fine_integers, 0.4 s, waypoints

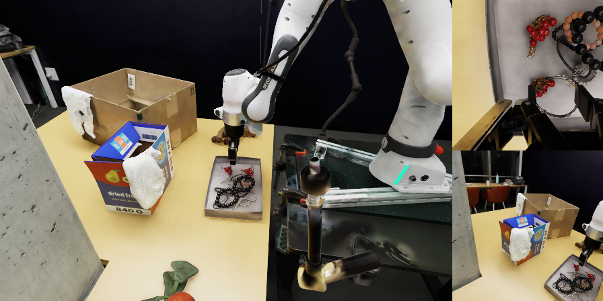R 542 -45 82, 0 1 -100, -7 100 1, 47. Camera 404 752 683, 17 -80 -57, -98 -21 0
54243,-4471,8186,1144,-31393,-230,4711

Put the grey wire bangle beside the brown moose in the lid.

49410,5245,7448,-3140,-31227,-48,691
